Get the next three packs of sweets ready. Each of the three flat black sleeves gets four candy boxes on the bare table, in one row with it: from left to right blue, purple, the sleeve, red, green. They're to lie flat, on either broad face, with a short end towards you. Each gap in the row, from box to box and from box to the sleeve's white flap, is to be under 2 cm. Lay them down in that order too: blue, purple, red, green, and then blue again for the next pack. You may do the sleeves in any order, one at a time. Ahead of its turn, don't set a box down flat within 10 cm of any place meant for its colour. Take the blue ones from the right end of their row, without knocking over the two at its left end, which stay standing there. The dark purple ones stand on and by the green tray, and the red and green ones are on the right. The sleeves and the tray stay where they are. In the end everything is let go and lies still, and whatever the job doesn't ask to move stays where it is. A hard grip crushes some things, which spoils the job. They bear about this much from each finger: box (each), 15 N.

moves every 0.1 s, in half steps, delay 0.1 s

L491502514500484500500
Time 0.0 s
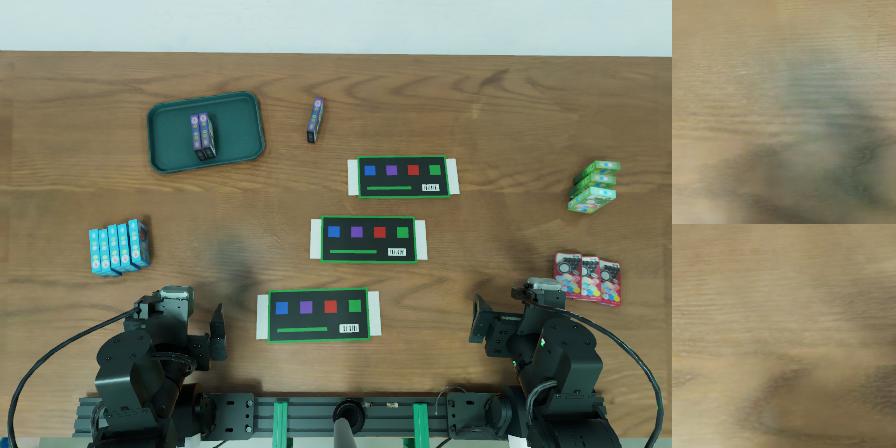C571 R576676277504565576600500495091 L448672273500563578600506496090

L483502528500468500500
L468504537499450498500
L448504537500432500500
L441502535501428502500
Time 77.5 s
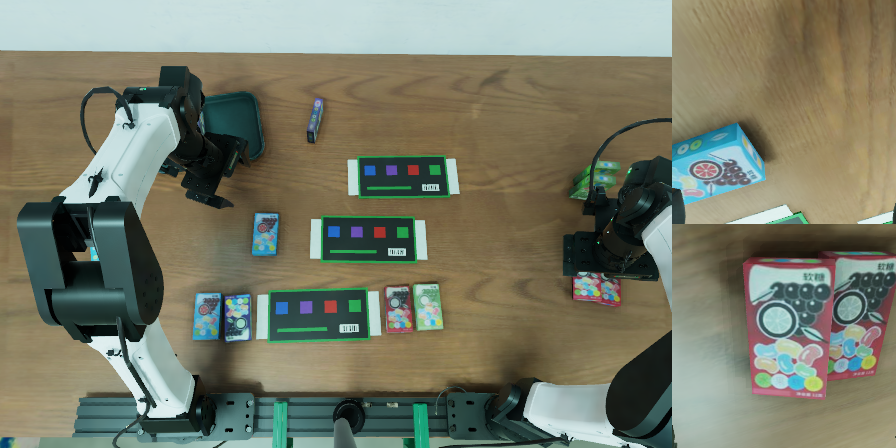C571 R617679290527596491595472487080 L460681330528596505536485592075

L452488549520548530495
L452488549520548530495
L450488550517548530495
L451486552517548530495
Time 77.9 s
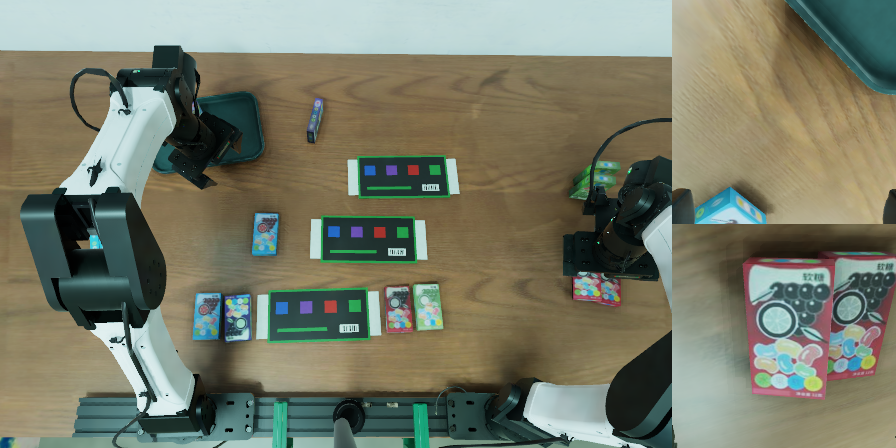C571 R617679290527596491595472487080 L453679339517598511558481579068

L453486553520548530495
L453486551518548531495
L453484553520548530495
L450482560520548530495
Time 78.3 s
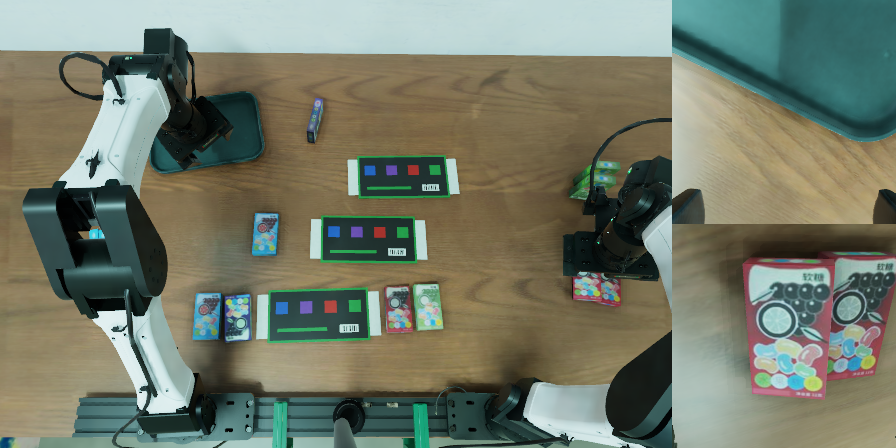C571 R618679290527596491595472487080 L447677347508598518576482562061

L452482559520546530495
L464488542515534524495
L471490534511532522495
L474490535510530520495
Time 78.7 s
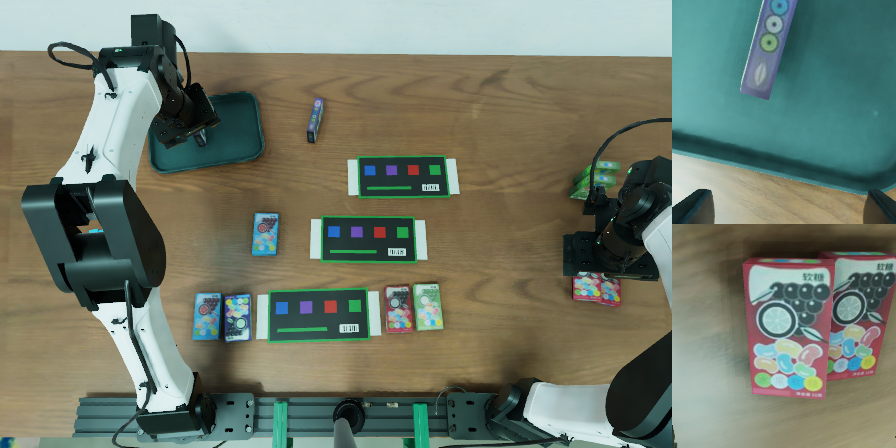C571 R618679290527596491595472487080 L440676354501596527588486545054

L473490540512528519495
L477492530509522516500
L481498524508520514500
L486502521510518513500
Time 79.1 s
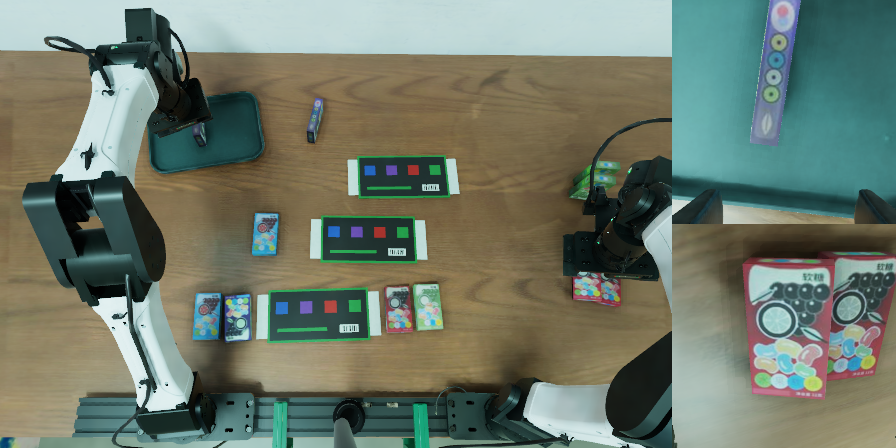C571 R618679290527596491595472487080 L437675359498595532594491533048

L489508518510518513500
L490516510504516512500
L493522500498516511500
L492520503501516512500
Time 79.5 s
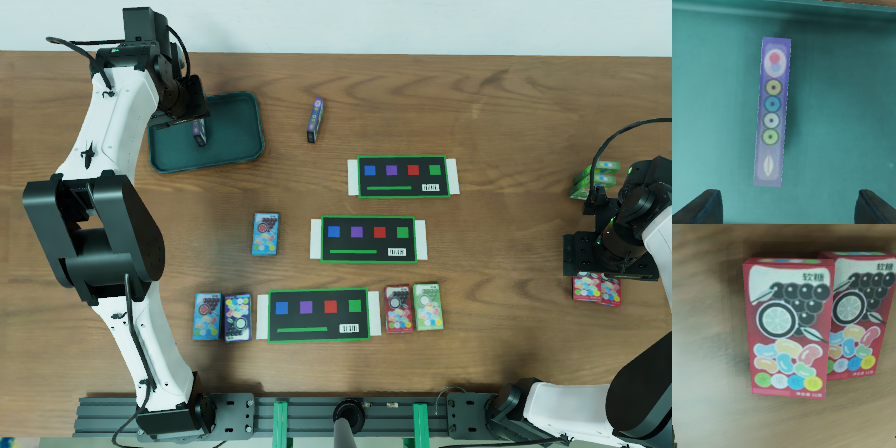C571 R618679290527596491595472487080 L436675363497592539597493525048

L492522499499512508500
L494522492495508506500
L494516492496504505500
L497516492495502504500
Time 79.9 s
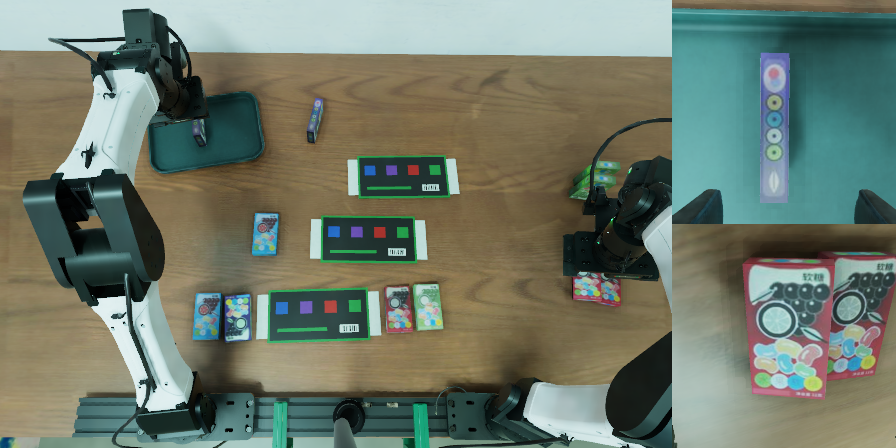C571 R618679290527596491595472487080 L435676365496591541598496520048

L497516492
L497514492
L498514491
L500512493
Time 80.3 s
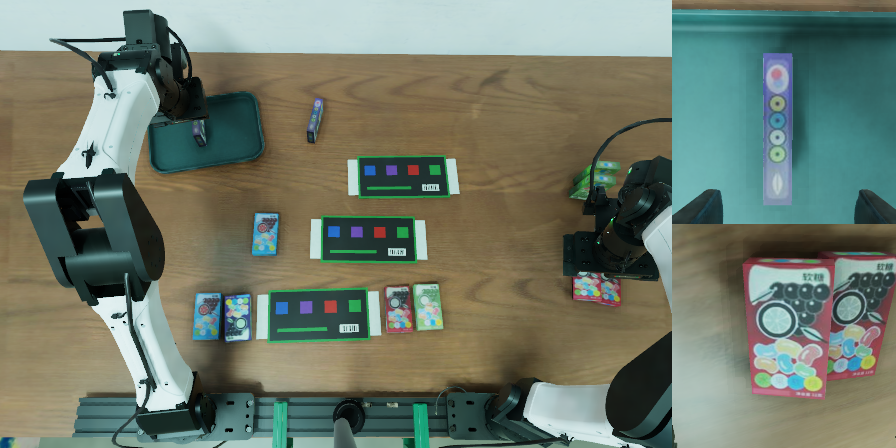C571 R618679290527596491595472487080 L435677364495591540598497519048

L499506496
hold
hold
hold
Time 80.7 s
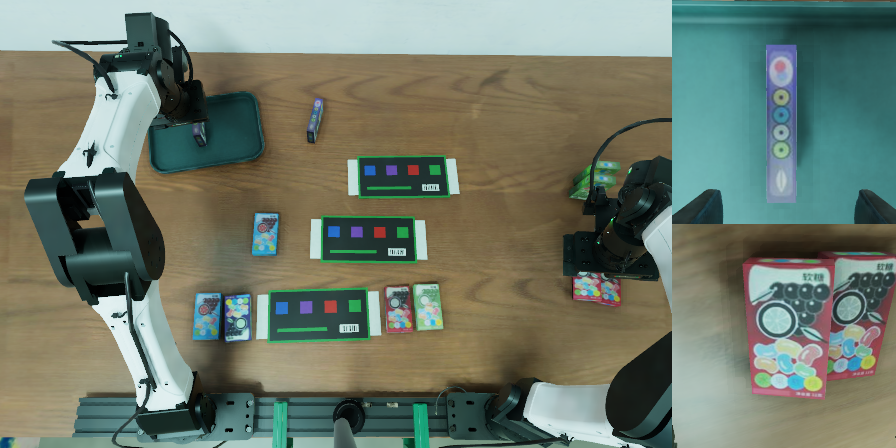C571 R618679290527596491595472487080 L435678364495592539598497519048

L498520507
L495542516501500502500
L494554525
L493554520501498504500
L493542518
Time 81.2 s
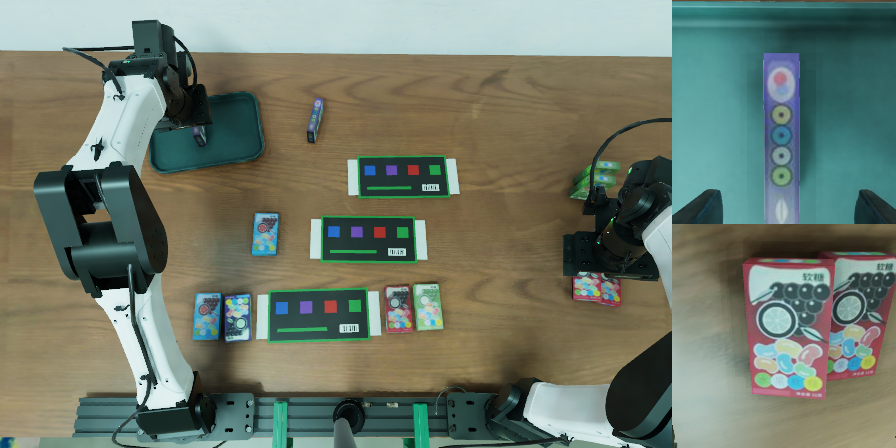C571 R618679290527596491595472487080 L434684366494592539598498519048

L494520515
L495514514504500502495
L496512515506500501495
L496512515506500501495
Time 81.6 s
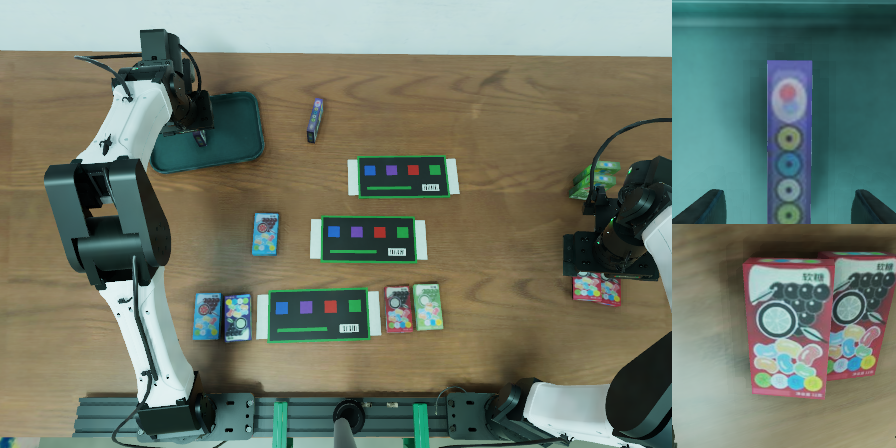C571 R618679290527596491595472487080 L433690368493592538598499519045

L497516512503500500495
L497518510501498502495
L496516511504498502495
L496512515506498501495
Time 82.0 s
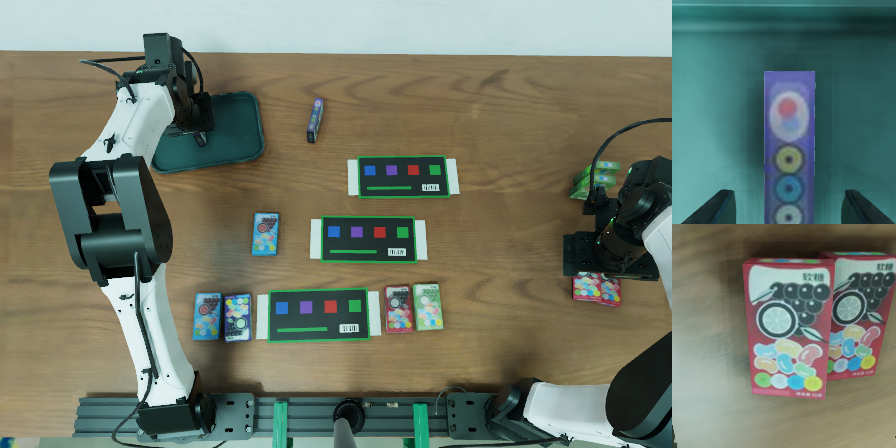C571 R618679290527596491595472487080 L433693369492592539598500519038

L497506510504500502495
L498504507503500500495
L498500507503500500495
L498498507503500500495
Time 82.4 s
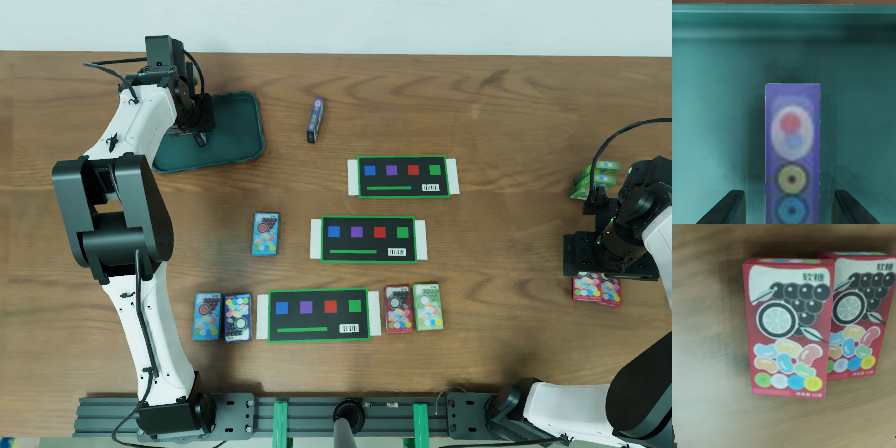C571 R618679290527596491595472487080 L433694369492592539598500519031

L499498506
L500498507
L499498506
L498498504
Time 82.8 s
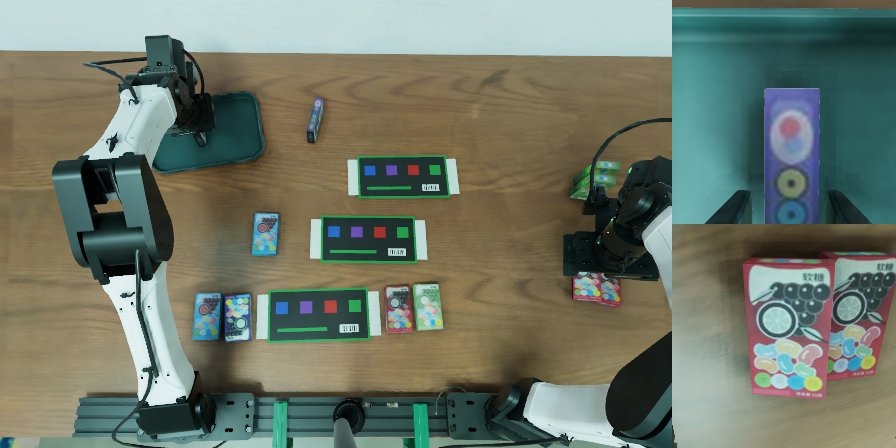C571 R617679290527596491595472487080 L433694370492591540598500519027

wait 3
L500498503
L500496503
L500498503500500500495
L500498503502500499495
L500496503502500499495
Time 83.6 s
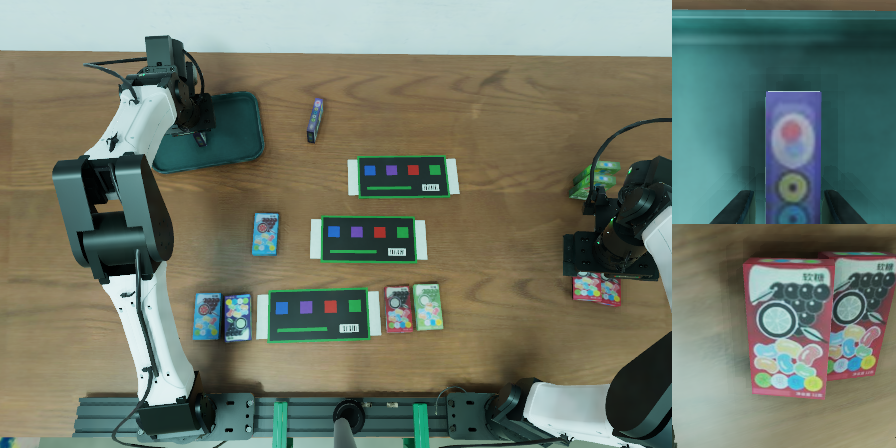C571 R617679290527596491595472487080 L433694370492591540598500519024

L501494502502500499495
L502494503502500499495
L504494502502500499495
L502494503
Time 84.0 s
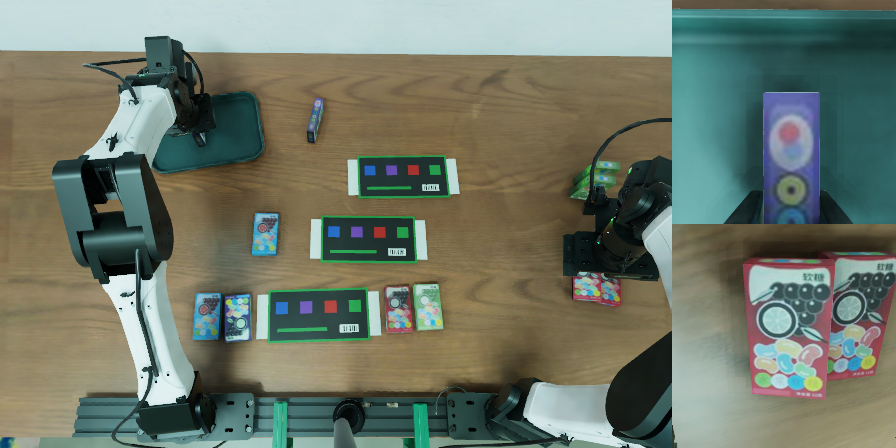C571 R617679290527596491595472487080 L432694370492591540598500520017

L502494503
L502494503
L502494503
L501496502
L501494502
L501496502
L501494502
L501494502
L501496502
L501496502
L501496502
R506518501496502498495 L501496502
R513536500490504497495 L501496502
R516552498485506496495 L501474502
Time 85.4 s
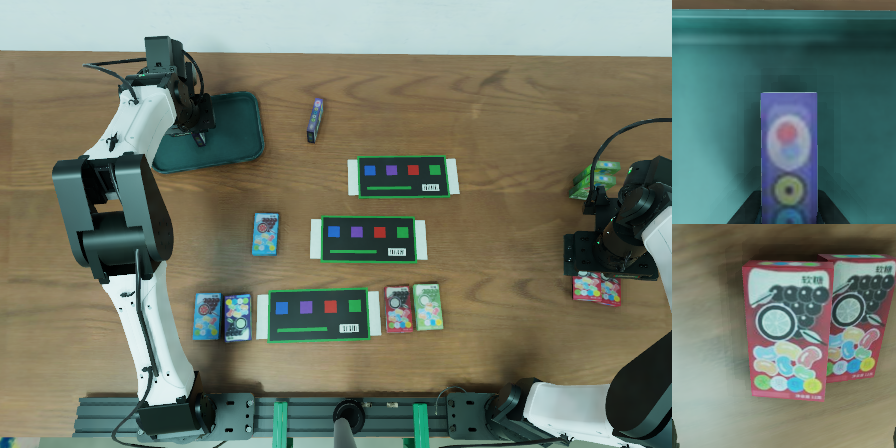C571 R618679291528596492595471487077 L432694370492591540598500520016

R520564493479508496495 L501450502
R518560491481508494495 L501432502
R518552491482508493495 L501426504
R517544490485506494495 L501428504
